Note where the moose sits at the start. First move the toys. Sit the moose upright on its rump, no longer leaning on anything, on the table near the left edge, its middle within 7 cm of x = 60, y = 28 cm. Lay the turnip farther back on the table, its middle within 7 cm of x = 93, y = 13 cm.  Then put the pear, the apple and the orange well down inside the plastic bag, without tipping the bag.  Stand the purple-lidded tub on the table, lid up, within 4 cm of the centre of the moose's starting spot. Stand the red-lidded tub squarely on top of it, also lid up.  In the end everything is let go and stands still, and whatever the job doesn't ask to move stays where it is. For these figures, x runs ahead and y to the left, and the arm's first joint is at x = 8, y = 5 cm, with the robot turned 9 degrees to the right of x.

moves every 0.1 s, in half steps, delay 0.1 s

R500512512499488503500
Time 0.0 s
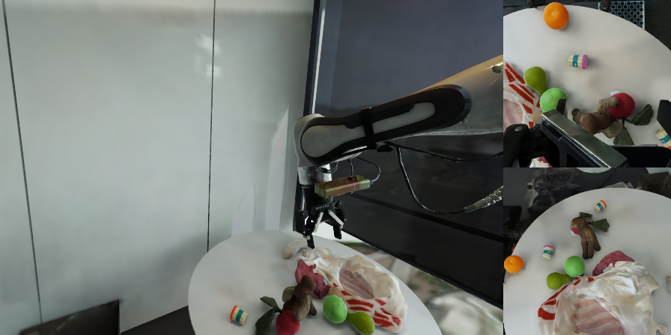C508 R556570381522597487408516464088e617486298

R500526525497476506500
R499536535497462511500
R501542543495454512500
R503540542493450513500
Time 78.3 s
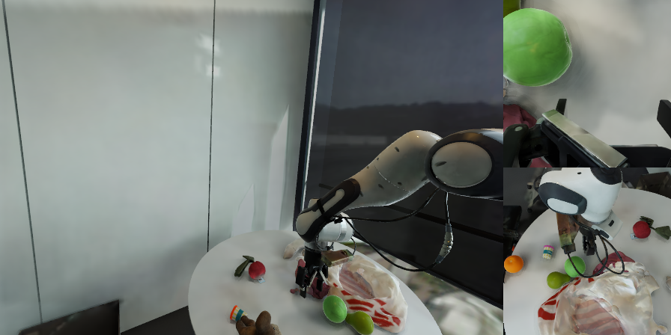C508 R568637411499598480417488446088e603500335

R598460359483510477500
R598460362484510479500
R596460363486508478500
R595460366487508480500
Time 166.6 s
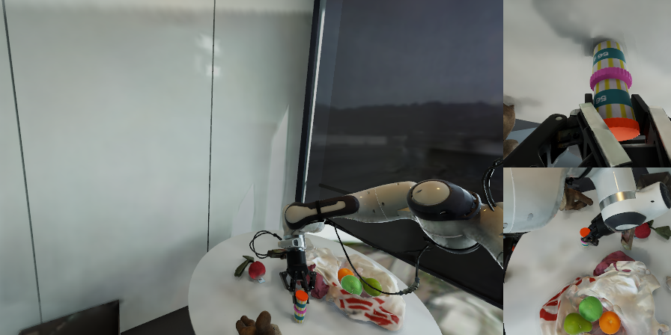C508 R554642412507581441599501513042e623539371

R500500500
hold
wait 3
R502500499500500500540
R502500499500500500540
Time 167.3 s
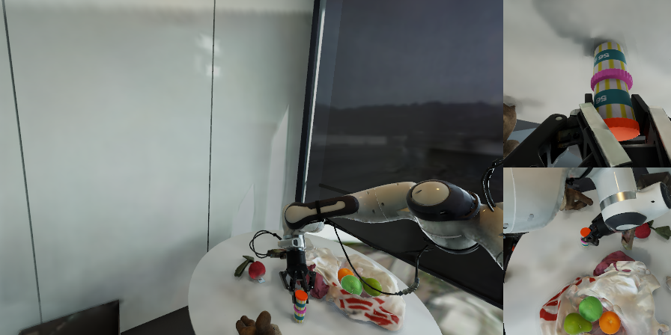C508 R554642413507581441599501513042e622540371

R502500499500500500540
R502498499500500500539
R501460518500500500529
R498424538500500500520
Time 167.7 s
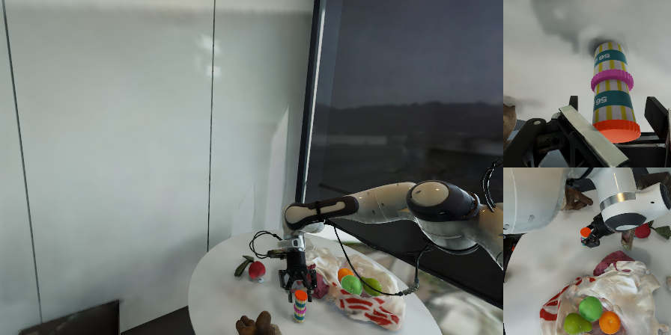C508 R554642413507580441599501513074e622540371

R497380540504500500510
R492350536509500500500
R494330519514500501500
R498320505519500501500
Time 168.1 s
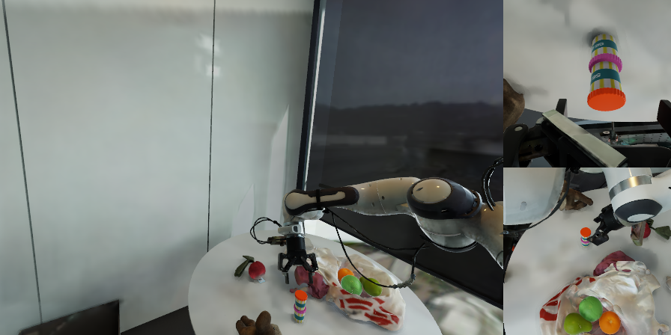C508 R553625420506583444599502513088e621535369

R505318493521500500500
R514322483522502499500
R530352459524502498500
R541380437523504496500
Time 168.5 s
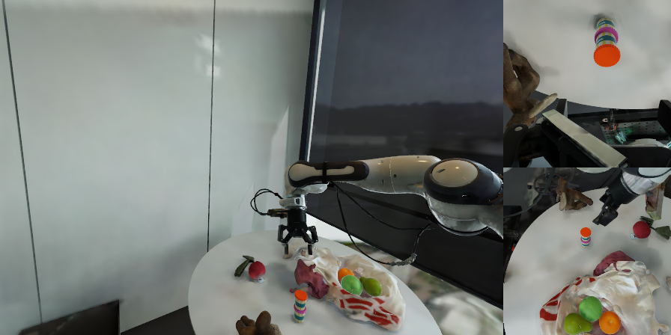C508 R551599422503589455599504515088e623522362

R542460436520506496500
R536530446519506494500
R530578454515506494500
R522590461511506496500
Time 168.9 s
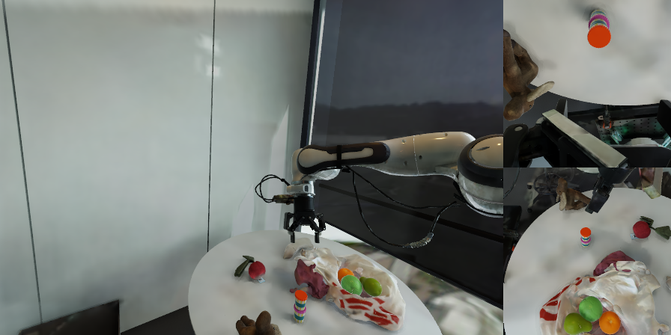C508 R554592417504593463599502516088e628511354

R518564470508506498500
R517548481510506497500e522484481
R517536489511506494500
R513534491511506494500
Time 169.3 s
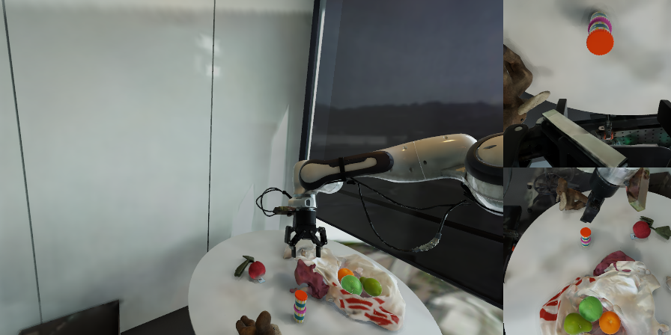C508 R556603414503593464599503516088e631510353

R508532489509506495500
R506528490508506498500
R505526493508506498500
R508526493508508498500
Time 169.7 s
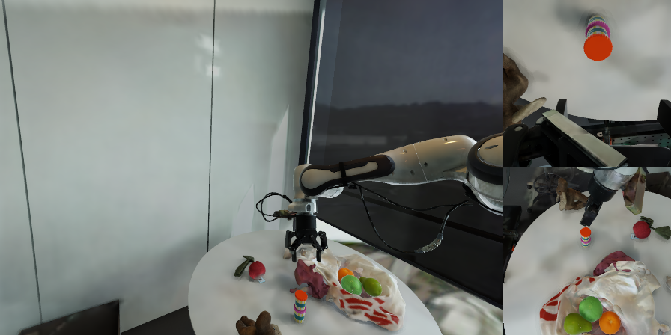C508 R556606414503594466599502516088e632510353

R506526494507508496500
R506526494507508496500
R506522494507506496500
R506518494505506497500
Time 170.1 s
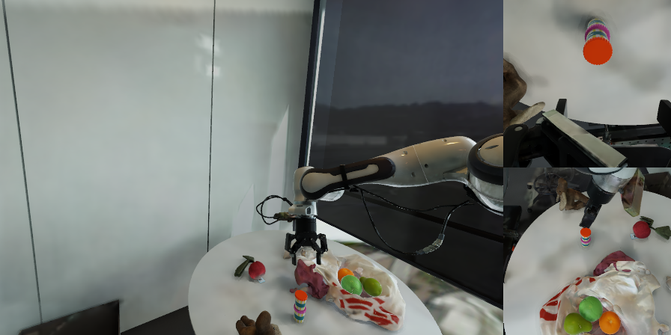C508 R556609414503594467599502516088e633510353

R506514494505506497500
R507510496505508497500
R505510497505508497500
R505510497505508497500
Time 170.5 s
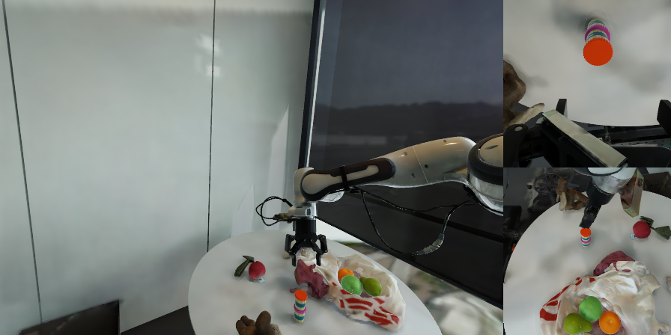C508 R556609414504594467599502516088e633510353

R506508494504506498500
R506502494
R505498497
R504494498
